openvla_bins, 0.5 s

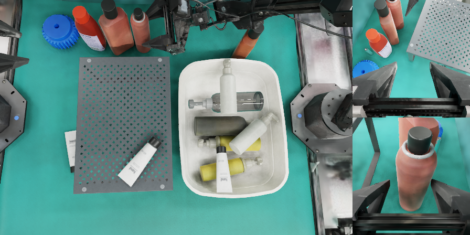R -82 -234 654, -93 13 34, -9 -99 12, 65. L -288 -127 432, 64 -13 76, 37 92 -16, 49. Camera 691, 5 -18 -98

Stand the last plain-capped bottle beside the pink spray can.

170 125 106 131 129 124 213 128 128 128 128 128 128 193
